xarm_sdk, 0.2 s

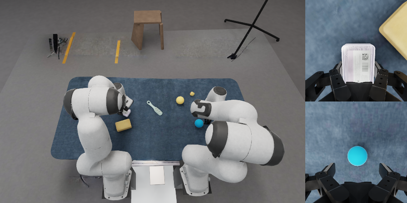R 322 -348 136, 1 0 -100, -100 -1 -1, 85. L 456 230 28, 0 0 -100, -87 50 0, 56. Camera -166 30 1181, 52 -2 -86, -4 -100 0
right.set_servo_cartesian([321.9, -347.7, 135.7, -179.6, 0.0, -89.7])
right.set_gripper_position(849)
left.set_servo_cartesian([455.8, 229.6, 27.5, -179.8, 0.2, -119.9])
left.set_gripper_position(562)

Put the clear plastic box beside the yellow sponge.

right.set_servo_cartesian([321.9, -347.7, 135.8, -179.6, 0.0, -89.7])
right.set_gripper_position(846)
left.set_servo_cartesian([455.7, 229.4, 27.5, -179.7, 0.2, -119.8])
left.set_gripper_position(822)
